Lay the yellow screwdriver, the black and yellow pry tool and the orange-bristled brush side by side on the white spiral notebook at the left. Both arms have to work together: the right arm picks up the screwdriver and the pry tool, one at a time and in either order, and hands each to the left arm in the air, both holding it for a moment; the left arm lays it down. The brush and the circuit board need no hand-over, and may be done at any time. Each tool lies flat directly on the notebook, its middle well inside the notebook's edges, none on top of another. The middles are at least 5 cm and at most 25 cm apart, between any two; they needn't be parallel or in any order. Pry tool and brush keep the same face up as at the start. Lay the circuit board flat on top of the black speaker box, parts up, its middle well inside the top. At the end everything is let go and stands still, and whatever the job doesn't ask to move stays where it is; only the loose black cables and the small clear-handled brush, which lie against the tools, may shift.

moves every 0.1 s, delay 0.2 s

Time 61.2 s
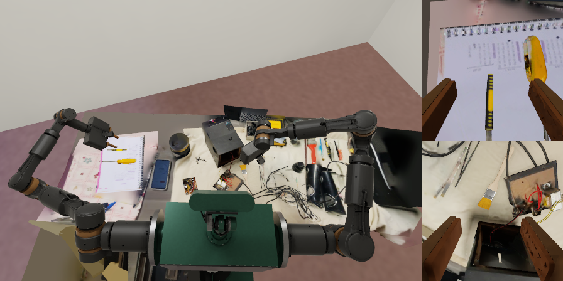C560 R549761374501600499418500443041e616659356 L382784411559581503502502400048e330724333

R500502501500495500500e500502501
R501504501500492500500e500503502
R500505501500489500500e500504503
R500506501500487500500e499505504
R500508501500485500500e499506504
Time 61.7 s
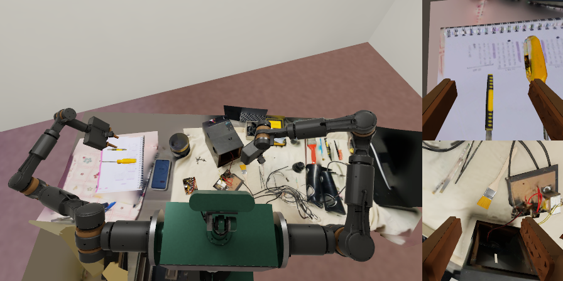C560 R549762375501600500424501435041e616659357 L382785411559581503502502400048e330724333

R500509502500483499500e499507505
R500510502500481499500e499509506
R500511502500479500500e500509505
R500512501499477500500e500509505
R501512501499476500500e499510506
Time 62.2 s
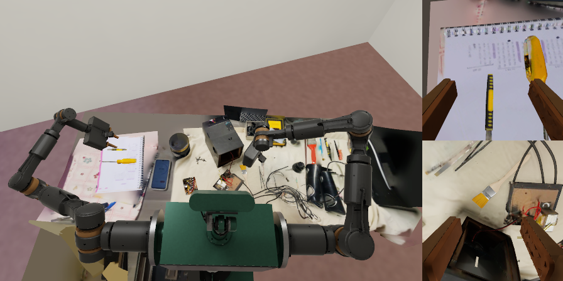C560 R549767376501600500450501413041e616663359 L382785411559581503502502400048e330724333

R500512502500476500500e500511506
R500513502500475499500e499511506
R500514501499473499500e498512506
R499515501499472500500e499512506
R499515501500472500500e500512506
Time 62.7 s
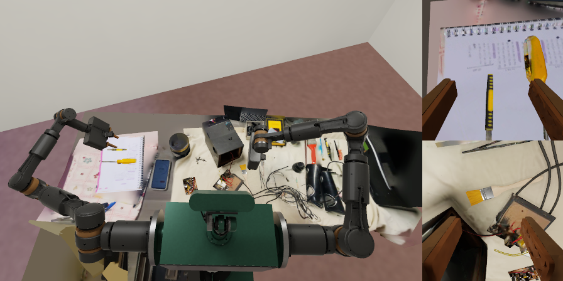C560 R549773377502600500497500400041e616669362 L382785411559581503502502400048e330724333

R500515500500472500500e500513506
R500515499499472500500e500513506
R499515500499472500500e499513506
R499514500499472500500e499513505
R499514499499472500500e499513505
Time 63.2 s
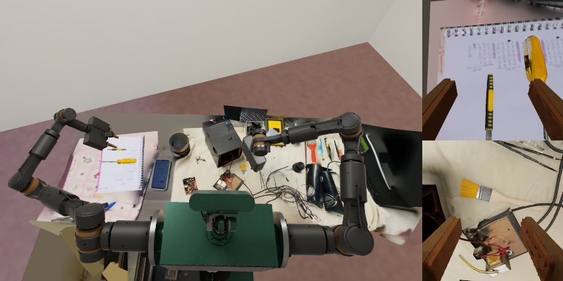C560 R549781378502600500548499412041e616675365 L382785411559581503502502400048e330724333

R499515498500472500500e499513505
R499515498500473500500e499513505
R499514498499474500500e499512504
R499513498499475500500e499512504
R499512498500476500500e499512504
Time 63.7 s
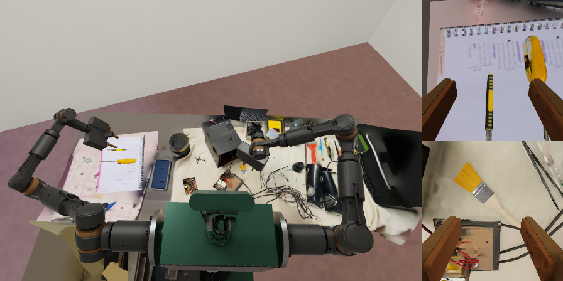C560 R549788377502600500586498448041e616682368 L382785411559581503502502400048e330724333

R498512498500477500500e499511503
R498511498499478500500e499510503
R499510498499480500500e499510503
R499510498500482500500e500509502
R499508498500484500500e500507502
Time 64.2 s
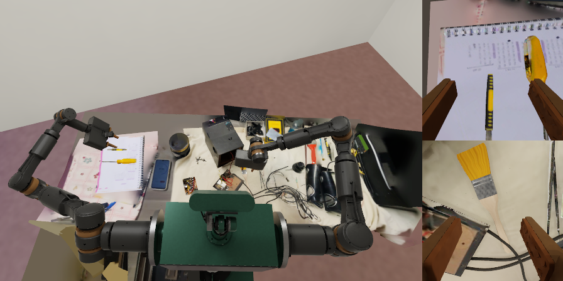C560 R548794376502600500599498485041e616687369 L382785411559581503502502400048e330724333

R499507498500486500500e500506501
R499506498500488501500e500505501
R499505498499491500500e500504501
R500504499500494500500e500504501
R500502500500496500500e501502500
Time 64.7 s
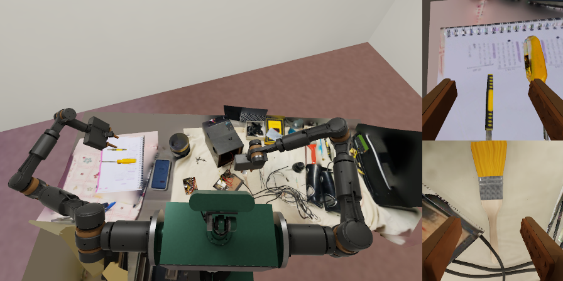C560 R547798376501600500599499513041e615690370 L382785411559581503502502400048e330724333

Re500500500
hold
hold
hold
hold
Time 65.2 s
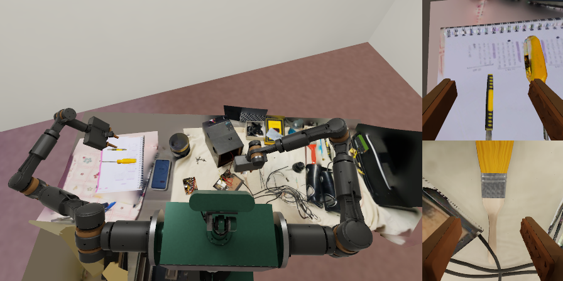C560 R547798376501600500599499516041e615693371 L382785411559581503502502400048e330724333

R500511505e499508502
R500531513500501500500e496523504
R501536513e496526504
R501519505e498513502
R500504501
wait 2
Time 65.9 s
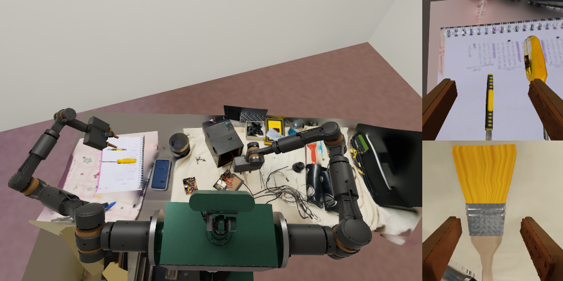C560 R548809379502600499599498515041e614699372 L382785411559581503502502400048e330724333

hold
R500501499
R500502500
hold
R500502500
R500502500e496494499
R500502500e496493499
R500501501
R500502500
R500502500
R500500500
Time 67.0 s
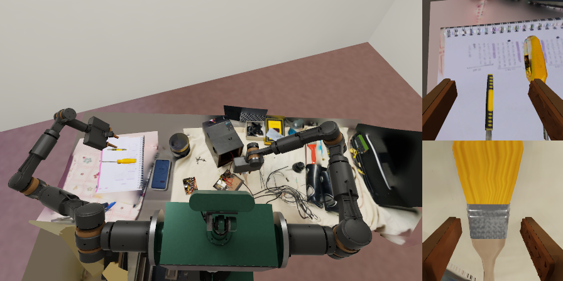C560 R547810379501600499599499515041e612698372 L382785411559581503502502400048e330724333

hold
hold
hold
R500500500500500500460
R500500500500500500460
R500500500500500500468
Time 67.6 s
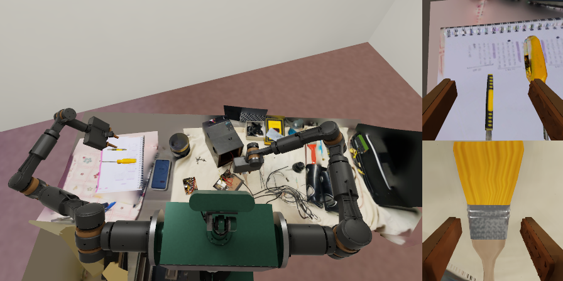C560 R547810379501600499599499516033e612698372 L382785411559581503502502400048e330724333

R500500500500500500475
R500500500500500500475
R500500500500500500475
R505500501
R510499502
R513498503
R513497503
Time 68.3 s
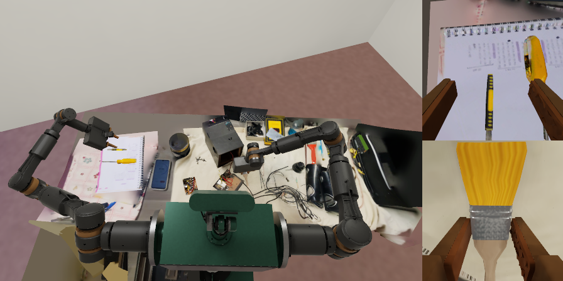C560 R548810379501600499599499516027e614698372 L382785411559581503502502400048e330724333

R508498502
R507489501
R508480500
R507466499
R504455497
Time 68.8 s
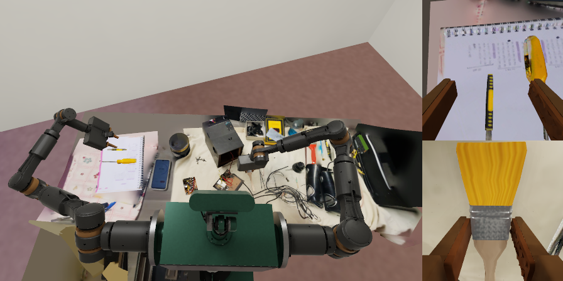C560 R554806381501600500599499515027e618692370 L382785411559581503502502400048e330724333

R492451499500508500490e496459489
R482452499500516500490e484458489
R478451500501518500490
R478452500501519500490
R478452499501518501490
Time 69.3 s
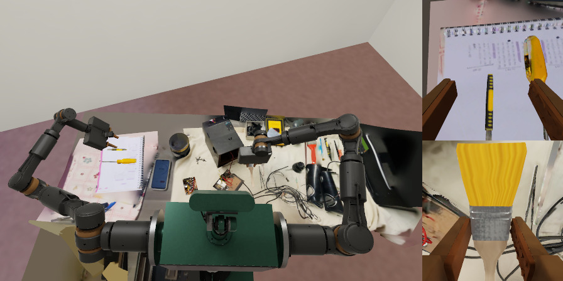C560 R550781379501600498600498496027e616675365 L382785411559581503502502400048e330724333

R478452499501518500490e478459479
R487472500501510500490e482470484
R496491502
hold
hold
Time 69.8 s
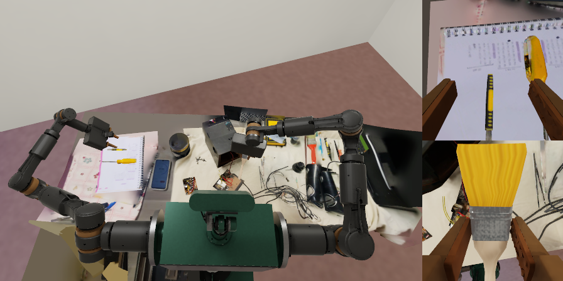C560 R541764379501600500596499473027e609662359 L382785411559581503502502400048e331725333

hold
L507499501e502501502
L527497502499503499500e507506510
L553492501499507499500e515511521
L577486501499511499500e523514530
L594478497500513499500e532514538
L606469492502514499500e540512542
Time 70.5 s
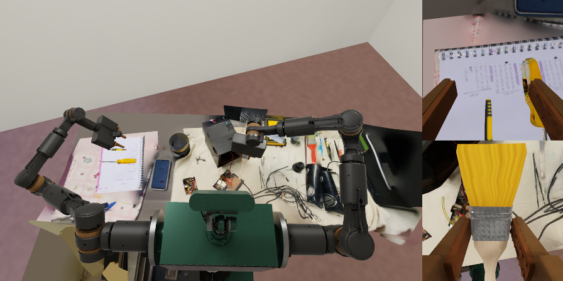C560 R541764379501600500596499473027e609662359 L396783410558581497496499400048e335727338

L610461484504515500500e547509545
L609454476507516501500e554503546
L605450468509515502500e559497544
L596448461511513501500e560492539
L584449457512512500500e558488532
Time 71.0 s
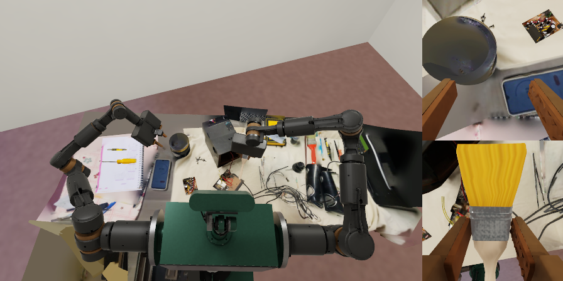C560 R541764379501600500596499473027e609662359 L456762399554583488469506405048e361731361

L569455456511511499500e554485526
L554462460510509499500e546486519
L537472468508506499500e535488513
L521483480504503499500e521492507
L508494493e508497502
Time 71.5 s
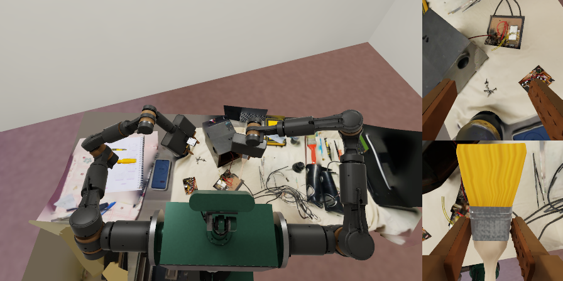C560 R541764379501600500596499473027e609662359 L488741377554584494454523414048e385726373

L502499499
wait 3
R499500500500501500490e499499500
R496498497500505500490e495496497
R493496494500509500490e490491494
R489493492500512499490e484486490
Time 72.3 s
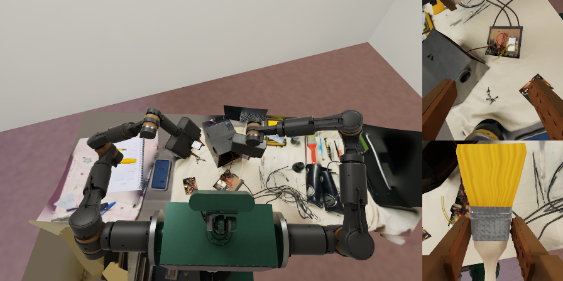C560 R541764378501600499595498470027e607660358 L491739375554584494453524415048e390724375

R487491490501516499490e479482487
R484491489502520499490e476479483
R483491488502523499490e473478479
R482490487503525499490e470477475
R482490487504527499490e469477472
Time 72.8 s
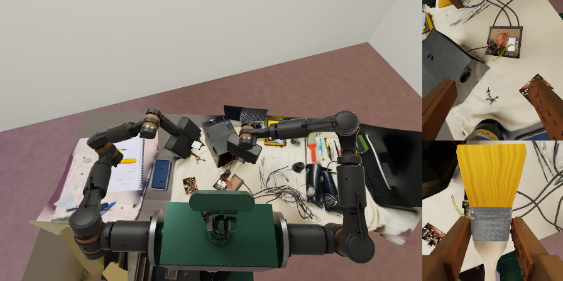C560 R534760372503600500580498440027e597652351 L491739375554584494453524415048e390724375

R481491488504529500490e467478468
R482492489505530501490e466479465
R483492491506531501490e466482463
R483493493507531501490e466486462
R484494496507531502490e467489462
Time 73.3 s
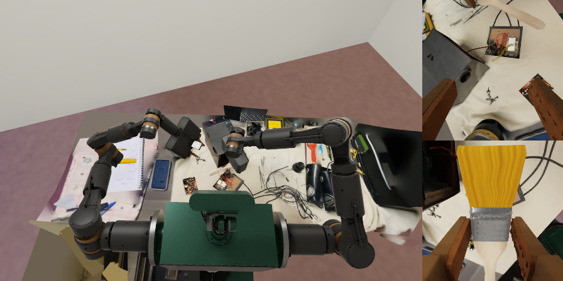C560 R524755366504600506535504406027e580642335 L491739375554584494453524415048e390724375

R485496497507530503490e469492462
R486496500508528504490e472495464
R488496501508526504490e475497466
R490497502507523504490e477499470
R491497503506519504490e481501474
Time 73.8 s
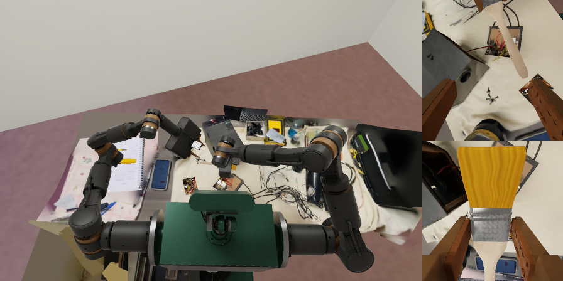C560 R516753365504598517479517404027e565637318 L491739375554584494453524415048e390724375

R492497503506516503490e485502479
R494498502505512503490e489502484
R497499501502506502490e494501490
Re498500496
hold
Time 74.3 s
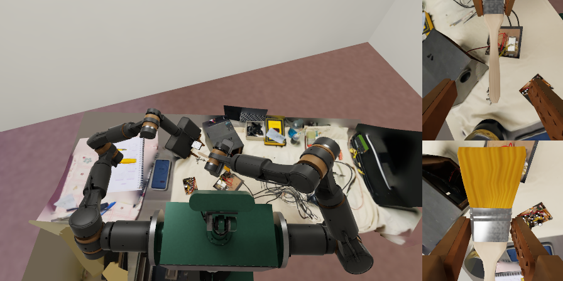C560 R512752366503597524454523414027e557637308 L491739375554584494453524415048e390724375

hold
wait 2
R493490501e500500499
R480471502e500499498
R478466502e501499498
R488482501e501499499
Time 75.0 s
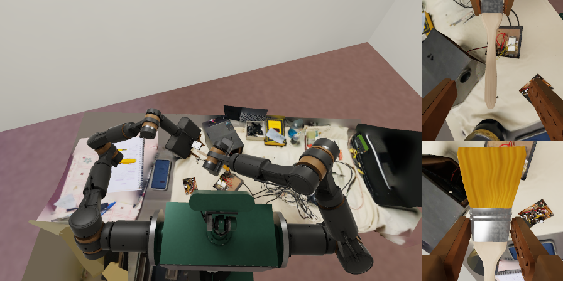C560 R509746367504597524454524415027e557637307 L491739375554584494453524415048e390724375

R497496500
hold
hold
hold
L500499501500500500481
L501499502500500500481
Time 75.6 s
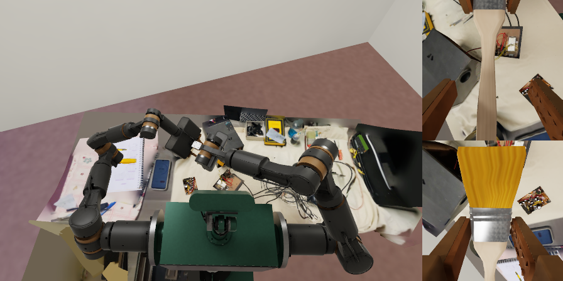C560 R505741368503597525454524415027e557637307 L491739375554584494453524415048e390725375

L501500502500500500489e516517500
L501500501500500500468e515518500
L503500498500501499469
L500500500500500500478
L500500500500500500489
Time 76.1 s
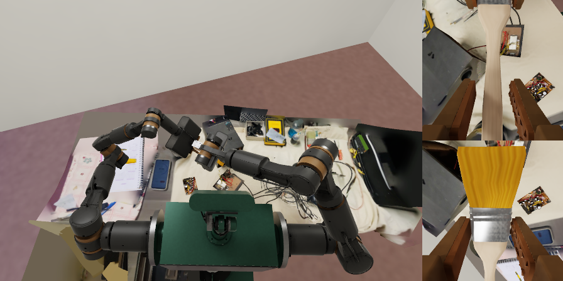C560 R505741368503597525454524415027e557637307 L491739375554584495453524415012e394729375

L500500500500500500489
L500500500500500500489
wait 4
R500500500500500500540
R500500500500500500540
R500500500500500500540
R500500500500500500529e505499507
R500500500500500500518e505499507
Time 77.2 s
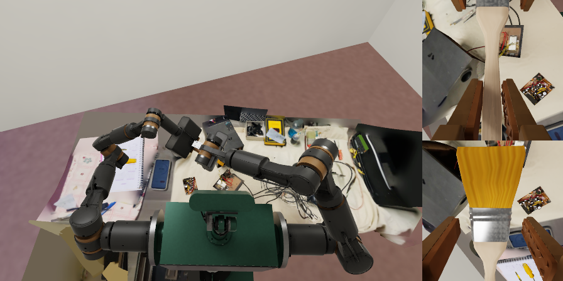C560 R505741368503597525454524415054e557637307 L491739375554584495453525415012e394729375

R500500499500500500506
hold
hold
hold
hold
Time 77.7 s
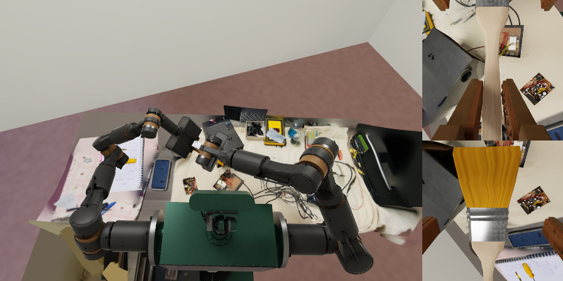C560 R505741367503597526454524415073e558637307 L491739375554584495453525415012e394729375

hold
hold
L497502502499500499490e497503499
L490507506496498498490e489512495
L480515512493496496490e479523489
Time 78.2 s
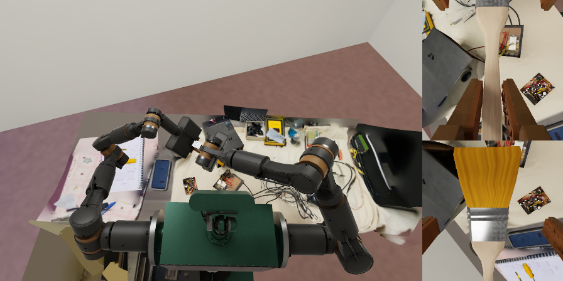C560 R505741367503597526454524415073e558637307 L491739376554584495453525415012e391731373

L469524516490494494490e468534481
L457533518487492493490e458542472
L446541518486490492490e452545462
L435549517486487492490e446545451
L426554512487486493490e444540441
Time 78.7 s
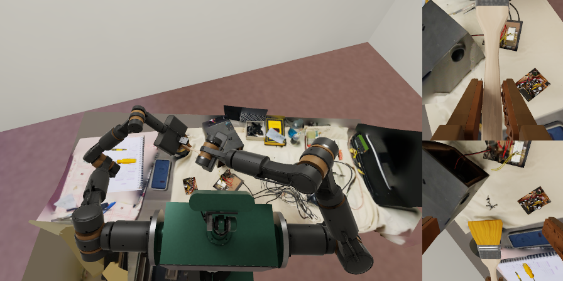C560 R505741367503597526454524415073e558637307 L473752384565575486466513407012e375745361

L417557505488485495490e444531434
L411556497490484497490e444520428
L408552489493485500490e447507426
L407546482495487503490e452494428
L410537478496488505490e457483434
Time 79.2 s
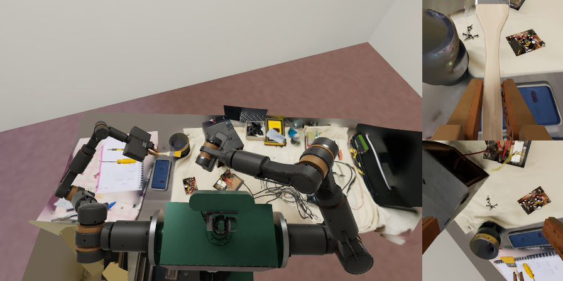C560 R505741367503597526454524415073e558637307 L430779388574567492492498400012e346758331

L417527476498491507490e463473442
L426518476500494509490e469466452
L437510478501497510490e475463462
L449504481501500509490e481463472
L461499486502501508490e486466481
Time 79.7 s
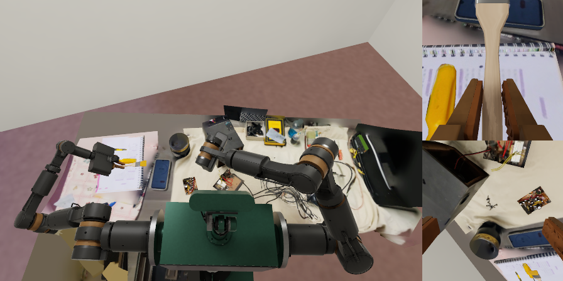C560 R505741367503597526454524415073e558637307 L388791378566575502506497400012e327747303

L472497490502502507490e490472488
L481498493501502505490e494479494
L490499496500501503490e497488497
L496500498e499495499
hold
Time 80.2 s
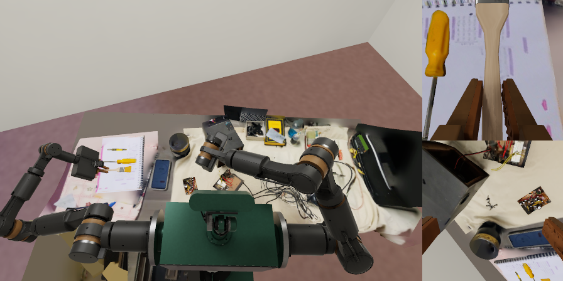C560 R505741367503597526454524415073e558637307 L375790373558582503504501400012e321735296

hold
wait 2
L501516501e499498501
L501545501e498495504
L499552497e498494505
L499528495e499497503
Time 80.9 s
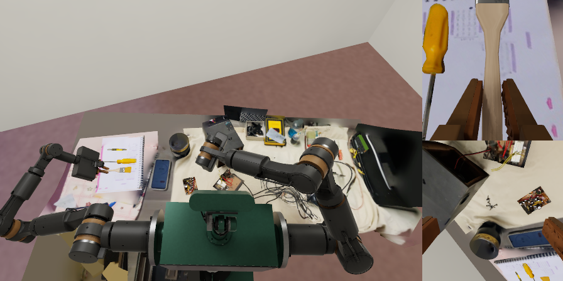C560 R505741367503597526454524415073e558637307 L375795374558581504504502400012e321733296

L500507498
L500500500
hold
hold
L500500500500500500536
L500500500500500500536
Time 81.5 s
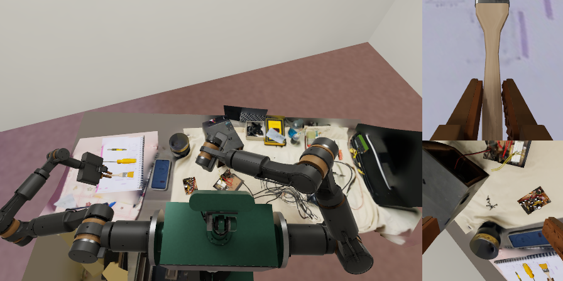C560 R505741367503597526454524415073e558637307 L375805374558582503504501400012e320732297

L500500500500500500530
L500500500500500500518
L500500500500500500507
hold
hold
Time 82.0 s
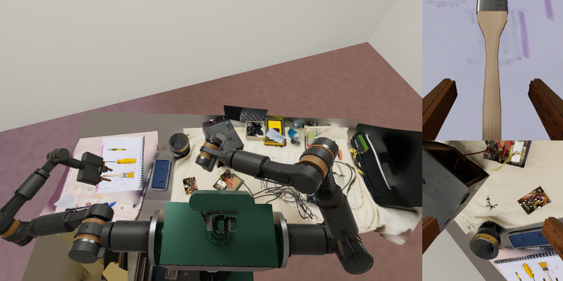C560 R505741367503597526454524415073e558637307 L375805374558582503504501400048e320731297

hold
L503481500
L505462500
L514454501
L523452501
L515472501
L503493501
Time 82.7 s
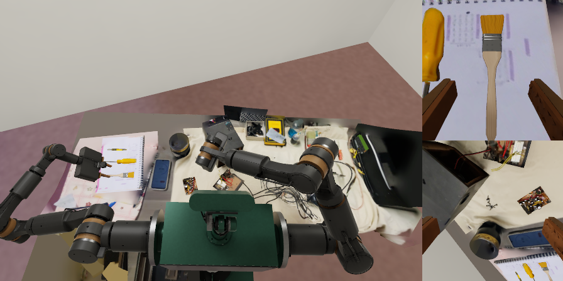C560 R505741367503597526454524415073e558637308 L381788373558582503504500400048e320727297

hold
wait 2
R499502501499501500500e499502504
R495509503498504501500e497506512
R490518506498507502500e494512521
R487527507497510502500e491519528
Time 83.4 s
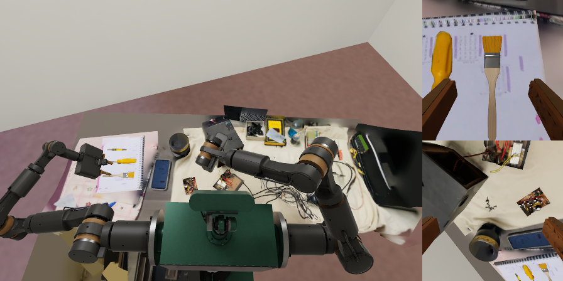C560 R505743367504597524451523416073e557639311 L382785374557582503504501400048e319725298

R483534506495513502500e488526534
R479541504494515503500e487533538
R476547501494517504500e486539538
R475550497494519503500e485544535
R475551493493519503500e485547532
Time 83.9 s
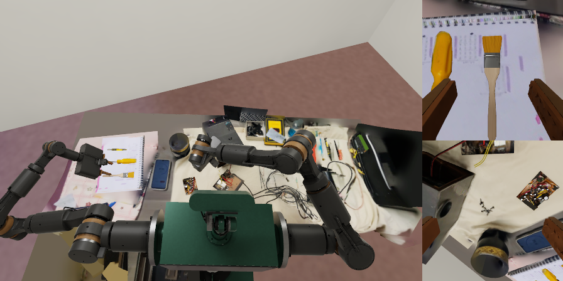C560 R497758371504598517432515428073e552651325 L382785374557582503504501400048e319725298

R474550489493519504500e486548526
R475547486494519503500e486547521
R477544483494517502500e487545515
R479538482494515502500e489540510
R483530484495513502500e491532507
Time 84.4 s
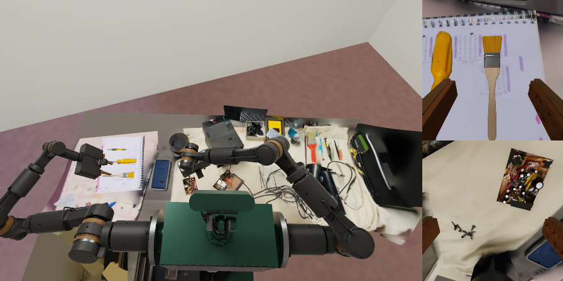C560 R482786367502600505409504459073e545675340 L382785374557582503504501400048e319725298

R487522487497510501500e494524504
R493513492498506500500e496514502
R497505496e499505500
hold
hold
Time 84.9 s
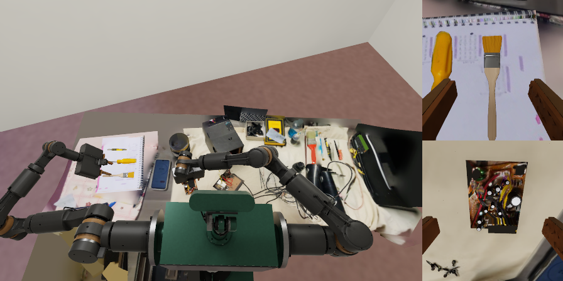C560 R477795362501600500404501474073e541689343 L382785374557582503504501400048e319725298

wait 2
R499514501e499510502
R497541500500501500500e495532504
R497547497e495537503
R499525495e498519501
R499505497
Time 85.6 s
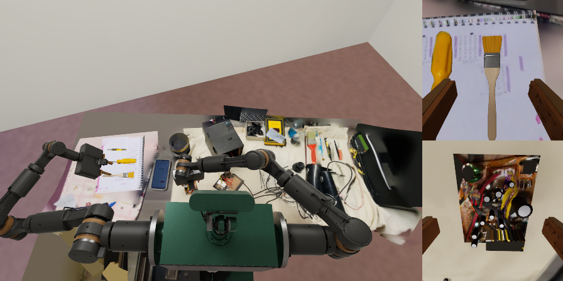C560 R476808361501600499403501474073e540695344 L382785374557582503504501400048e319725298

hold
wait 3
R500501501
R500502500
hold
R500501500
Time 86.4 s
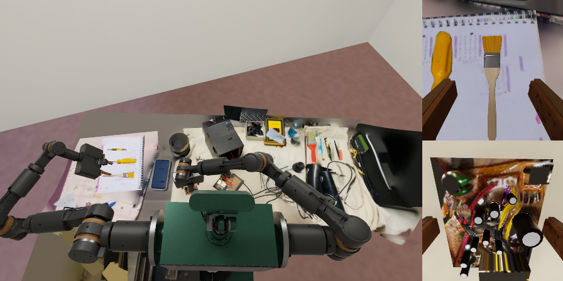C560 R476810361501600500403501475073e539700344 L382785374557582503504501400048e319725298

R500502500
R500502500
R500500500
hold
R500500500
hold
R500499500500500500460
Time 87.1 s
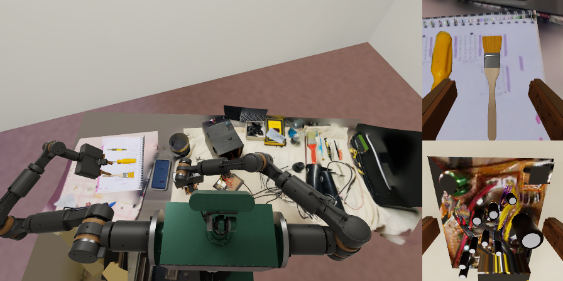C560 R476810361501600500403501475073e539700344 L382785374557582503504501400048e319725298

R500499500500500500460
R500500500500500500460
R500500500500500500460
R500500500500500500460
R500486500
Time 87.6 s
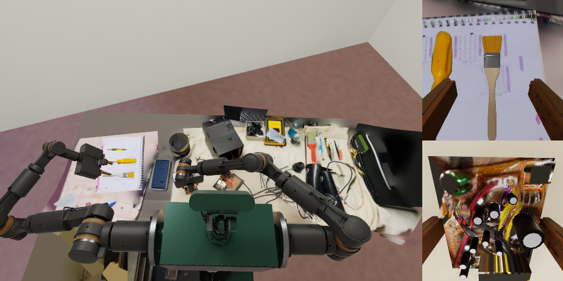C560 R476810361501600500403501475065e540698344 L382785374557582503504501400048e319725298

R500472500
R505457508
R510448516
R512445520
R512445519
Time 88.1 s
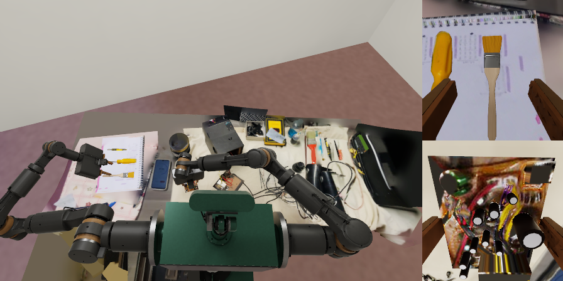C560 R477797362501600499403500474065e542690344 L382785374557582503504501400048e319725298

R512445518
R512445519
R512446518
R512446519
R506468512
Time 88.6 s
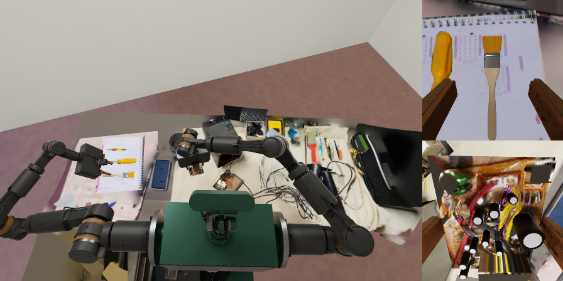C560 R485765372501600499403501474065e551673345 L382785374557582503504501400048e319725298

R501491503e499493494
Re497497495
hold
hold
hold
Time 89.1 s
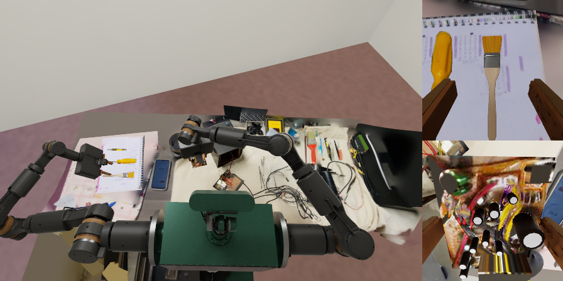C560 R487757375501600499403500475065e553668344 L382785374557582503504501400048e319725298

hold
hold
R512504529500506501490e508508512
R549517589500520502490e527527537
R591537625500530500490e543543552
R565528574499519499490e528528531
